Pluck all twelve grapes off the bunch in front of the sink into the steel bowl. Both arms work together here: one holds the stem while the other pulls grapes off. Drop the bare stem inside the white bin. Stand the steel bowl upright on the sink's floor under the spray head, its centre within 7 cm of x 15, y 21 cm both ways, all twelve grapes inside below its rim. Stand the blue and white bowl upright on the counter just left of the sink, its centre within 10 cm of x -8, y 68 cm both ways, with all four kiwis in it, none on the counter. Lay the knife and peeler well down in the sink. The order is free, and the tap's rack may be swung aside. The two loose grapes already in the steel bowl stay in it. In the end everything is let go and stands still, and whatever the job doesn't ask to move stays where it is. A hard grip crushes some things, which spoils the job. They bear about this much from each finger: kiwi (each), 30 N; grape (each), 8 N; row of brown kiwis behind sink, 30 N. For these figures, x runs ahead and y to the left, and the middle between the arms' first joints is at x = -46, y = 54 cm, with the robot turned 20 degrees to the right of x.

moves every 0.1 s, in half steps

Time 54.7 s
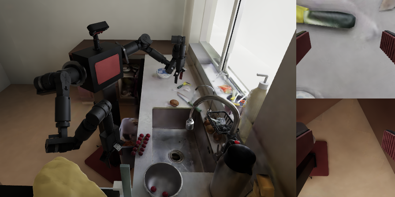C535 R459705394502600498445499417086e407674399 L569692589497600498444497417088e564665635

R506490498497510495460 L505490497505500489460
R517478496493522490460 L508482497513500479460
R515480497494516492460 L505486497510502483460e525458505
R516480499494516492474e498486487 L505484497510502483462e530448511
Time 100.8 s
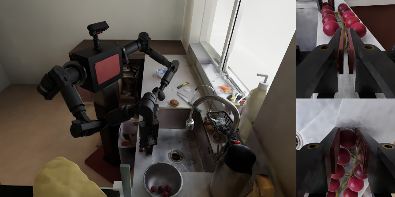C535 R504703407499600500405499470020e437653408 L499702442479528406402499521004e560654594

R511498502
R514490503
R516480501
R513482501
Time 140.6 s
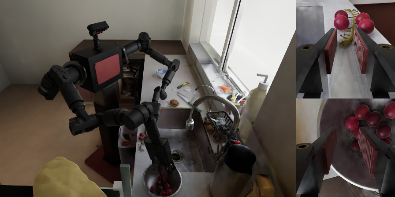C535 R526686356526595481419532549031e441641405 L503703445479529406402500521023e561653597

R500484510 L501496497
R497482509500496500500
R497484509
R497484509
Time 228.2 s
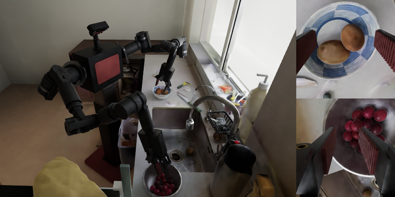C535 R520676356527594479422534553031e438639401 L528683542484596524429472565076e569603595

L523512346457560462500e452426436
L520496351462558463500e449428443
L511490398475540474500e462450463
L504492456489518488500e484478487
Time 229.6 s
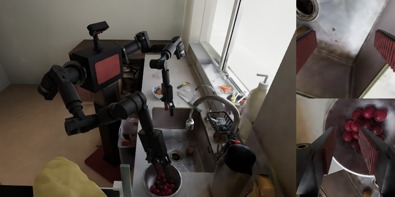C535 R520676356527594479422534553031e438639401 L545707490515598488471516594076e556603575

L613658367485542471500e461588442
L615650381488550465500e457594447
L602632394491552462500e454592454
L582610410494554463500e455586466
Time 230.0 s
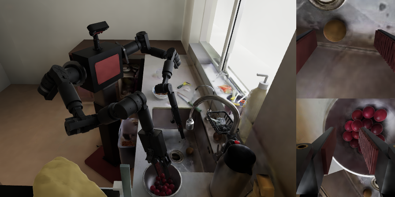C535 R520676356527594479422534553031e438639401 L567735465532590471512527596076e548620565

L557584427496550466500e460574477
L534560447498540472500e467556484
L516536467499524484500e479534490
L504514488501510494500e491514497
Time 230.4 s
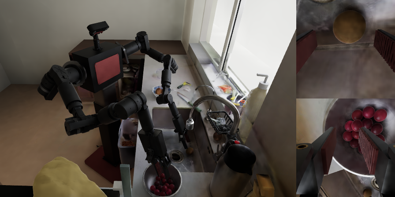C535 R520676356527594479422534553031e438639401 L574745455538584461539524589076e542630562

L501504497
hold
hold
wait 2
L503512498498500501495
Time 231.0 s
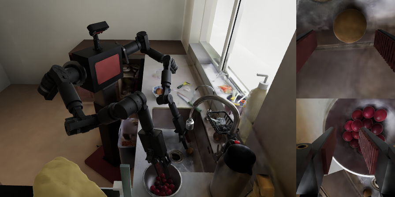C535 R520676356527594479422534553031e438639401 L574746455538584461540523589075e541631561

L507522495498500501495
L505518497500500500495
L504518495
L508524494
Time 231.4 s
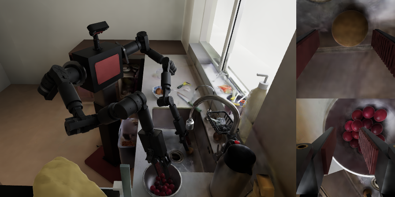C535 R520676356527594479422534553031e438639401 L575749454538584461540524589070e539635561

L507518495
L505518497
L508524494
L505520497
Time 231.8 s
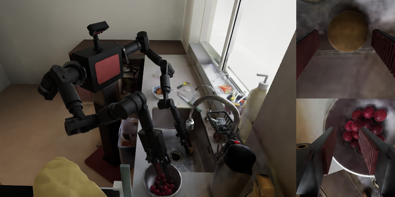C535 R520676356527594479422534553031e438639401 L577754453538584461540524589070e535640560

L502516496
L504516492
L504516495
L501512497e490514500
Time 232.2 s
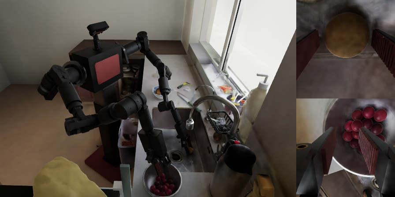C535 R520676356527594479422534553031e438639401 L578756452538584461540524589070e531645559

L499506498498500501495e501504502
L499502498497500499495e508500504
L500500500500500500494
L501500502500500500494
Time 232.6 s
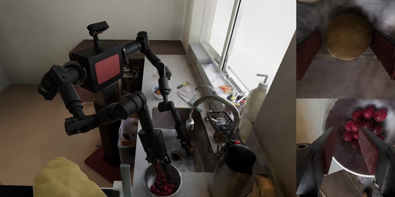C535 R520676356527594479422534553031e438639401 L578757451538584460540524589063e531646559

L500500500500500500494
L500500500500502500494
L502500499498498501494
L500500500500500500495
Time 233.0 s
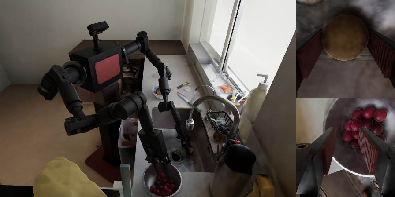C535 R520676356527594479422534553031e438639401 L578757452537584460539525588054e531646560

L501500502500500500494
L500500500500500500494
L500500500500500500495
L500500500500500500494
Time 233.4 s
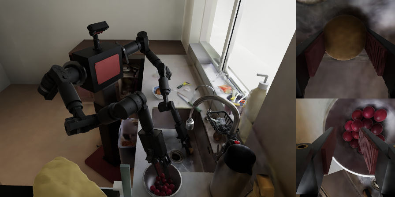C535 R520676356527594479422534553031e438639401 L578757452537584460540525588047e531646560

L500500500500500500494
L500500500500500500495
L500500500500500500495
L500498500500500500507
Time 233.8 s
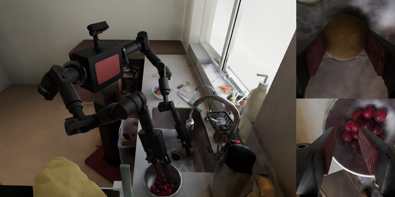C535 R520676356527594479422534553031e438639401 L578757452537584460540525588047e531645560

hold
L499488503
L496478505
L496472508504502499500
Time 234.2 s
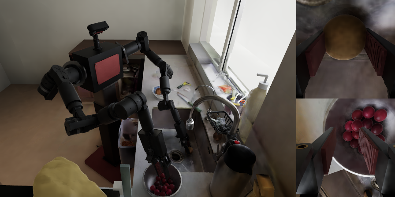C535 R520676356527594479422534553031e438639401 L577755453537584461539524589047e535642560

L497470507
L497478502
L496478505503502501500
L496474508
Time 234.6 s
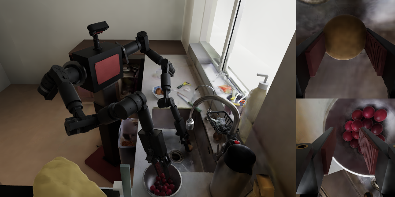C535 R520676356527594479422534553031e438639401 L576751454537585462540522589047e538637561

L498478504
L500490500
L500496500
hold
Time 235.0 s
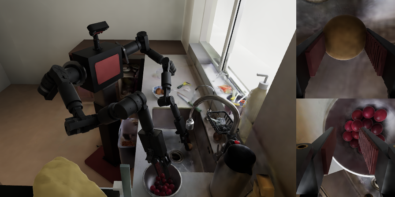C535 R520676356527594479422534553031e438639401 L576749455536585462540522589047e539635561

hold
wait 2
L496492501503502501500e502492499
L483472507509508499500e503470493
L462442516518512498500e502438489
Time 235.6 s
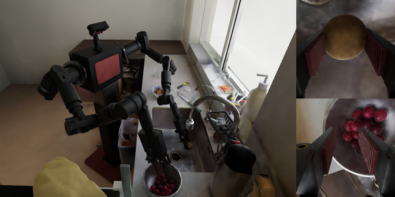C535 R520676356527594479422534553031e438639401 L573745456536587465544517588047e540630560

L445416533527518496500e499408484
L430392553535526498500e494384487
L417376584542532498500e488364493
L409362615549534498500e479354502
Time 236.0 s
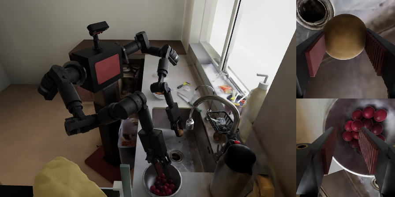C535 R520676356527594479422534553031e438639401 L557724471532594484562492578047e538607559

L407354648555538499500e470350513
L409348676559540501500e465350526
L419348693559540501500e460358537
L431354697557536502500e456372545
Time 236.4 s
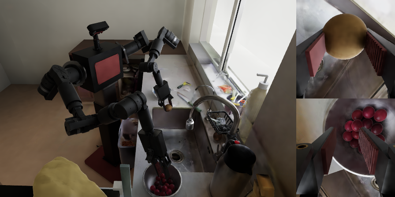C535 R520676356527594479422534553031e438639401 L539695509531594516581465547047e531579564

L443366689554530504500e458390548
L456384663546524503500e463412545
L469410625534518504500e471436539
L481446576520510501500e484462526
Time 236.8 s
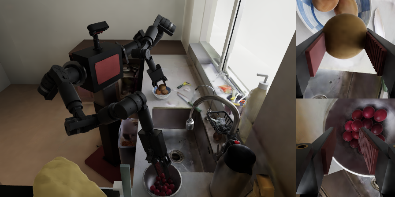C535 R520676356527594479422534553031e438639401 L531675539533586538588457521047e525562572

L493478529507504500500e492484510
L499494506
hold
hold
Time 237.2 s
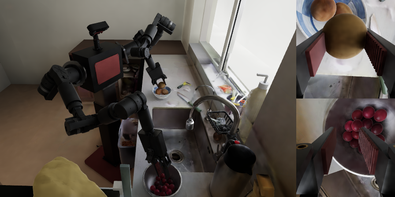C535 R520676356527594479422534553031e438639401 L530673541533586539588457519047e524561573

hold
L502512503
L505524507
L503520505
L503520505
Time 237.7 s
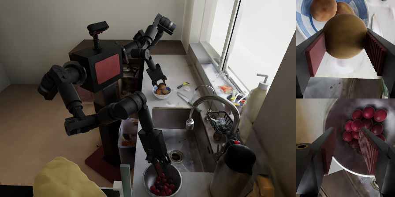C535 R520676356527594479422534553031e438639401 L531676542533586539588457519047e524561572

L506524505
L505520507
L503520505
L503524505
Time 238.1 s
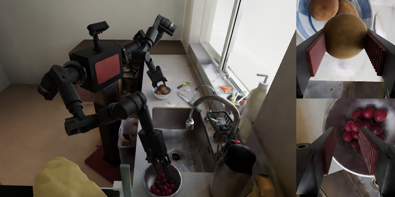C535 R520676356527594479422534553031e438639401 L532681543533586539588457519047e525563572

L503518505
L505520507
L506526505
L503520505
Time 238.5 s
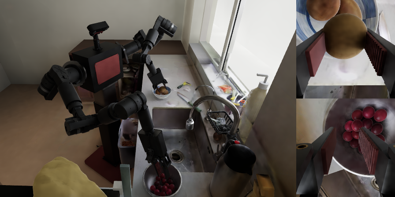C535 R520676356527594479422534553031e438639401 L533685544533586539588457519047e526564571

L503518505
L505524507
L505520507
L503516505
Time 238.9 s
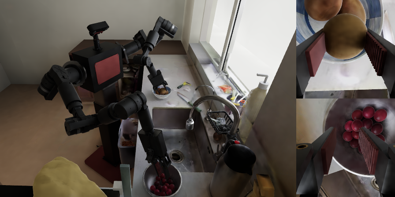C535 R520676356527594479422534553031e438639401 L533689545533586539588457519047e527566570

L502516503
L502510503500500500520
L501504502500500500520
L500500500500500500516
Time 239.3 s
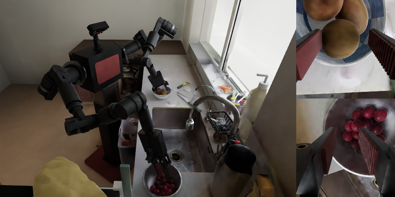C535 R520676356527594479422534553031e438639401 L534690545533586539588457519064e527566570

hold
hold
hold
hold
L498488497
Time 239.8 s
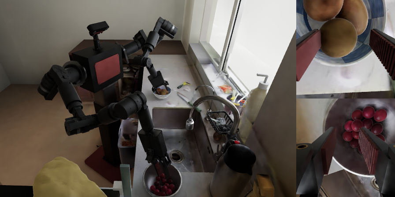C535 R520676356527594479422534553031e438639401 L534690545533586539588457519065e527566570

L497478495
L497482495
L497480495
L497474495
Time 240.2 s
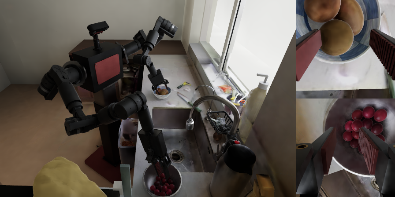C535 R520676356527594479422534553031e438639401 L533686545533585540588457519065e527565570

L497482495
L497482495500500500511
L495476493500500500511
L497480495500500500509
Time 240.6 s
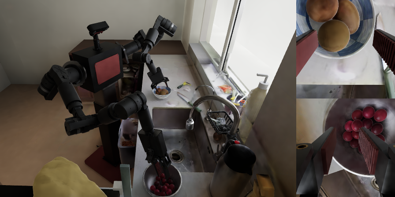C535 R520676356527594479422534553031e438639401 L533682544533586540588457519074e526564571

L499492498
hold
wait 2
L522506461488496493500e497504495
L574512374463492477500e493514483
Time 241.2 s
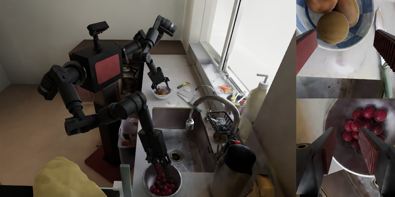C535 R520676356527594479422534553031e438639401 L536682536536587534586455525075e525564571

L613506311446490467500e490522475
L596494343456494472500e489522476
L544494429481498486500e494512487
L509500484
